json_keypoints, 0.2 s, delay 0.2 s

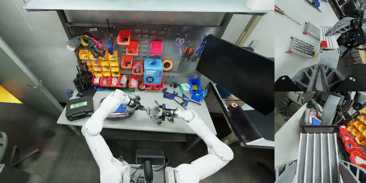R 502 -76 178, 29 90 -33, 76 -1 65, 57. L 492 5 198, -4 -80 -60, -57 -47 67, 1. Camera -93 56 1112, 66 3 -75, 3 -100 0
{"right": {"points": [467.7, -184.0, 216.7, 473.2, -75.6, 152.5, 531.6, -76.3, 202.7]}, "left": {"points": [496.7, 100.5, 270.3, 485.4, -0.4, 205.4, 497.7, 9.7, 191.1]}}

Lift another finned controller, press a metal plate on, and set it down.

{"right": {"points": [467.7, -184.0, 216.7, 489.1, -75.8, 166.1, 515.8, -76.1, 189.1]}, "left": {"points": [497.9, 91.7, 265.5, 486.3, -8.9, 200.2, 497.8, 0.6, 186.8]}}
